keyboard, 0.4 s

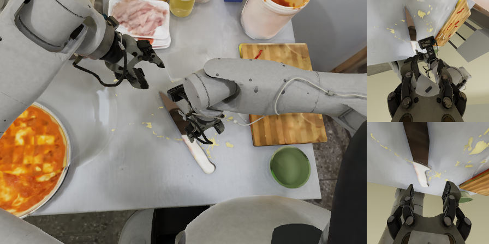R 158 759 175, 11 98 -19, 87 0 49, 76. L 9 592 278, 65 76 -1, 65 -54 53, 43. Camera 831, 13 96 26, 99 -13 0

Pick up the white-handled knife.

R> a6 s9 q1 L> d12 r1 w4 k4 l2 x1
